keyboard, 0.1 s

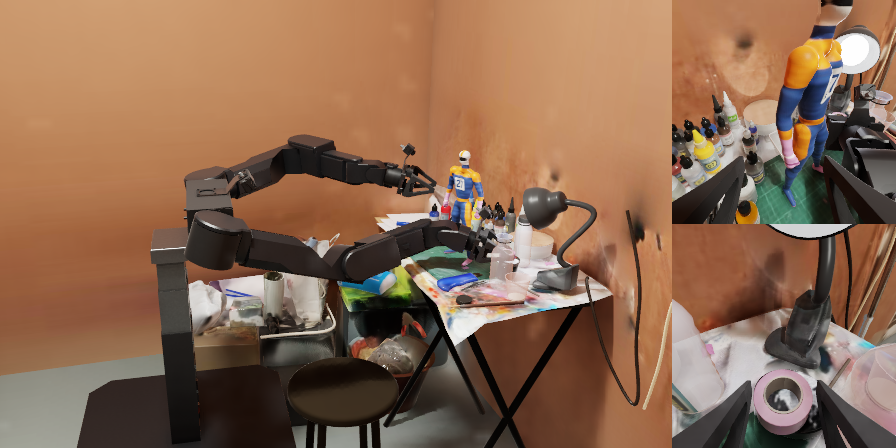R 460 701 1693, 93 24 -29, -30 0 -95, 50. L 276 570 1883, 95 20 -22, -23 0 -97, 61. Base. Camera 771, 0 34 94, 100 0 0

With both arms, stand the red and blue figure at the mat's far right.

R> a4 r3 s1 e1 j1
